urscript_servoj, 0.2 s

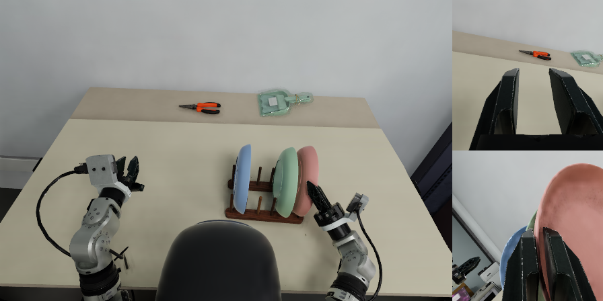R joints -34 -17 -38 25 41 36 63, 381 -189 173, 72 52 45, 68 -40 -62, 7. L joints -34 22 32 -31 -37 65 4, 381 235 218, 100 -3 -5, -1 -97 22, 25. Camera -66 2 731, 70 2 -72, 6 -100 3
servoj([-0.5902, -0.2937, -0.6678, 0.4423, 0.7099, 0.6320, 1.1016]) # right
rq_move(235) # right
servoj([-0.5952, 0.3904, 0.5507, -0.5327, -0.6487, 1.1390, 0.0756]) # left
rq_move(186) # left

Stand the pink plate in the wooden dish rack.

servoj([-0.5744, -0.2854, -0.6447, 0.4627, 0.6771, 0.5842, 1.1223]) # right
rq_move(255) # right
rq_move(184) # left
